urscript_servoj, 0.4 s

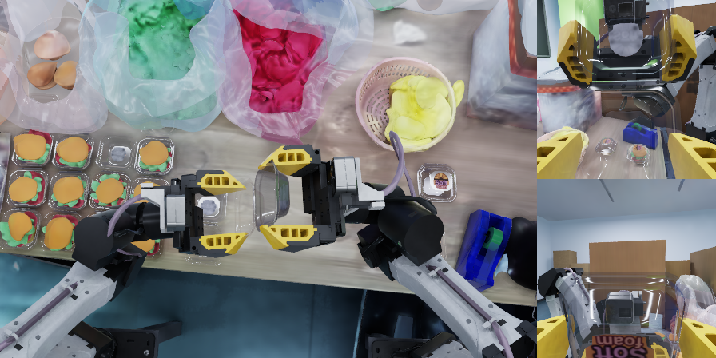R joints 32 85 46 80 -53 36, 230 -5 389, -5 92 40, 100 7 -2, 72. L joints -28 75 30 69 55 -20, 225 39 310, 10 -97 23, -100 -10 0, 62. Camera 107 -8 953, 25 1 -97, 3 -100 0
servoj([0.5659, 1.4906, 0.8050, 1.3971, -0.9333, 0.6280]) # right
rq_move(58) # right
servoj([-0.4809, 1.3164, 0.5176, 1.2099, 0.9517, -0.3473]) # left
rq_move(88) # left

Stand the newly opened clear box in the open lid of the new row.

servoj([0.5757, 1.4975, 0.8202, 1.4044, -0.9336, 0.6296]) # right
rq_move(65) # right
servoj([-0.4880, 1.3151, 0.5223, 1.2078, 0.9534, -0.3625]) # left
rq_move(97) # left
